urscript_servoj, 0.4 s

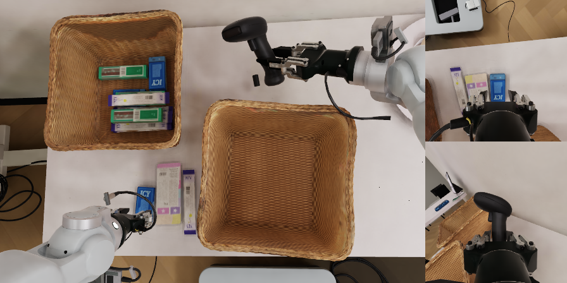R joints 9 72 -71 29 95 -15 -52, 721 10 181, 29 87 -40, 71 -48 -52, 35. L joints -48 -46 131 -107 41 -11 24, 397 308 63, 18 -1 -98, 8 100 1, 51. Camera 433 45 905, 15 10 -98, 0 -99 -10
servoj([0.1531, 1.2601, -1.2307, 0.5112, 1.6633, -0.2704, -0.9047]) # right
rq_move(155) # right
servoj([-0.8451, -0.7981, 2.2938, -1.8715, 0.7197, -0.1960, 0.4186]) # left
rq_move(111) # left

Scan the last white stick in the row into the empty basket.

rq_move(255) # right
servoj([-0.7791, -0.7962, 2.2597, -1.8338, 0.7114, -0.1835, 0.4181]) # left
rq_move(110) # left
